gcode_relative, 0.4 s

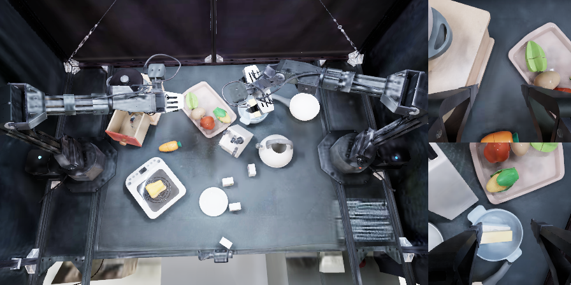R 163 -92 160, 11 38 -92, 91 33 25, 59. L 172 176 133, 47 0 -88, 1 -100 1, 53. Camera -275 18 974, 34 -1 -94, -3 -100 0

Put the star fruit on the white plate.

T1 G91 G1 X0.0 Y0.0 Z0.0 A0.0 B0.0 C0.0 S58.6
T2 G91 G1 X2.7 Y-5.1 Z-14.1 A0.7 B-0.7 C3.2 S54.8
